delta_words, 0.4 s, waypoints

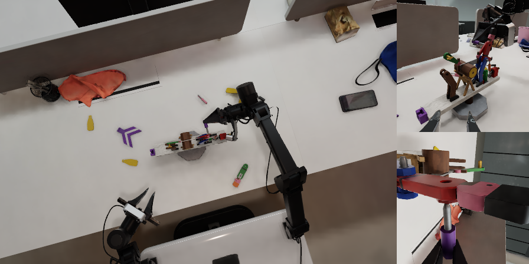R 32 1142 229, -91 33 -23, -31 -94 -12, 11. L -174 1143 -36, 51 3 86, 86 -1 -51, 24. Camera 1353, 0 99 16, 100 0 0

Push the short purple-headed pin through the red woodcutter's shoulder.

R right 1 up 2 near 1 tipaway 2 cw 1 tipright 1 close 11 L open 1
